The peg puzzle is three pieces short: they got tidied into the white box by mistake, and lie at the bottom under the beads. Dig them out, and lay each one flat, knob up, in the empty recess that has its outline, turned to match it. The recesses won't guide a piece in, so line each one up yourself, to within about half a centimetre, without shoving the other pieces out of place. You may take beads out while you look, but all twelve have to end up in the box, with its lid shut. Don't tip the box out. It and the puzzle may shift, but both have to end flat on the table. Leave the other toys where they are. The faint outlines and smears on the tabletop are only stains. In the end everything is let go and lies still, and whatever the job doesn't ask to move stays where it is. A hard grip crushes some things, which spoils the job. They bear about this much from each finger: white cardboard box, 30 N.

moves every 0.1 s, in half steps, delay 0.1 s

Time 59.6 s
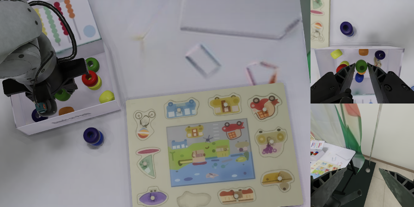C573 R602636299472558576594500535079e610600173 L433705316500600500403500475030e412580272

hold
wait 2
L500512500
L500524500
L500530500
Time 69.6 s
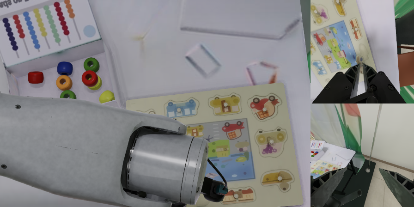C573 R602636299472558576594500535079e610600173 L486704270500600500477500403006e421598278

L515512491502490501495e524500510
L514514487499492502495e526502511
L513510491
L510508492500496500495
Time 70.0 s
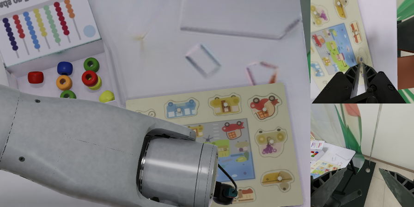C573 R602636299472558576594500535079e610600173 L489706269500600501483500401006e425599280

L508508492
L508508494500496500495e524486510
L508506494500494500495e531480514
L504504499
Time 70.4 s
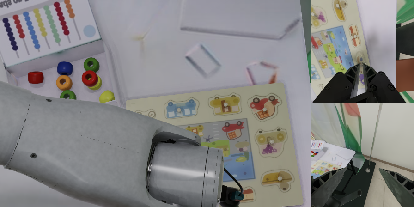C573 R602636299472558576594500535079e610600173 L491707267501600500487500401006e427599281

L504504499
L502504499
Le515488506
Le513488505
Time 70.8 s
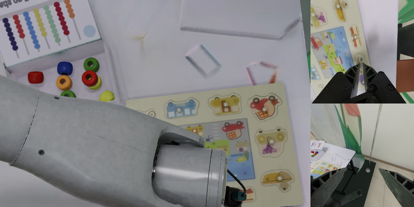C573 R602636299472558576594500535079e610600173 L491707267501600500488500401006e429598281

hold
hold
hold
hold
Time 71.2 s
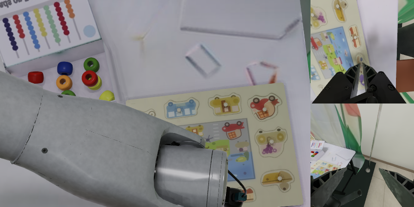C573 R602636299472558576594500535079e610600173 L491708267500600500487500401006e431597282

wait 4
L501508498500498500495
L501516498
L500518494e529490510
L501516496e536480512
L497512505
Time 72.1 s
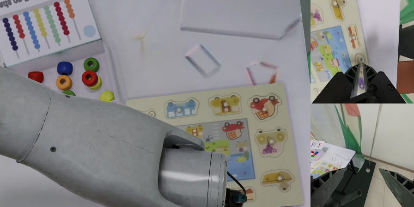C573 R602636299472558576594500535079e610600173 L492710266501600500489500401006e433596283

L498510501
L500508500e529480508
L501506498e537474508
L497502505
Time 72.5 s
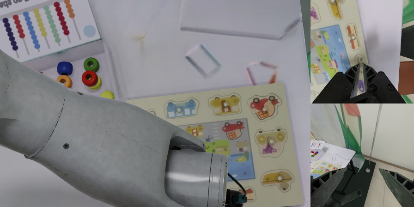C573 R602636299472558576594500535079e610600173 L492712266501600500489500401006e438594284

L498504501
hold
Le524484504
L501502498500500500514e524484504
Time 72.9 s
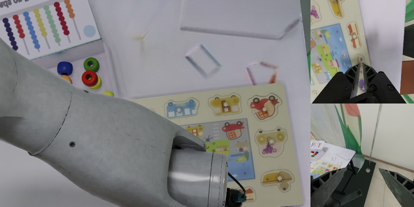C573 R602636299472558576594500535079e610600173 L492713267501600500489500401006e441591284

L498502501499502502512
L498500499499500502507
hold
hold
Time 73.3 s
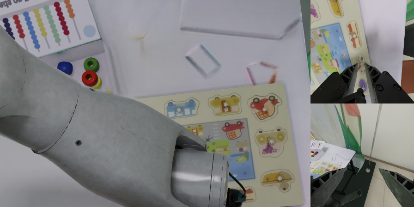C573 R602636299472558576594500535079e610600173 L491713267500600501488500401016e442590285

hold
L500480500
L500458500500502500500
L486442513501516498500
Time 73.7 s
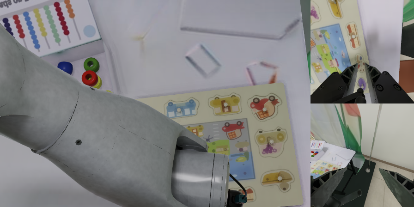C573 R602636299472558576594500535079e610600173 L491710267499600500488500401016e442587284

L469434523501530498500
L451456539502528501507e487418480
L441480544501522502507e486440482
L437490542501520502500
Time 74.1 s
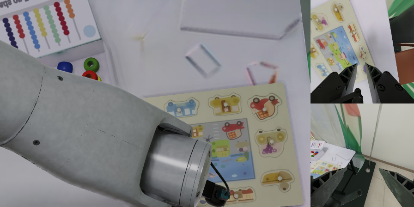C573 R602636299472558576594500535079e610600173 L485701271501600499469500405021e439574282

L439492542502518501506
L437492543501520502506
L437494542501518502500
L439494544502518501505e474478483
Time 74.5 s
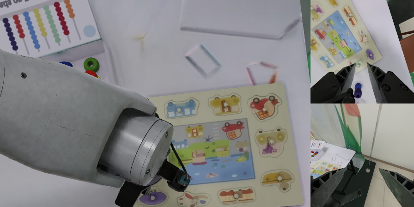C573 R602636299472558576594500535079e610600173 L471699280500600500452500412028e435566278

L437494543502520501505
L439494542502518501500
L440498538501518502506
L445500537501516502506
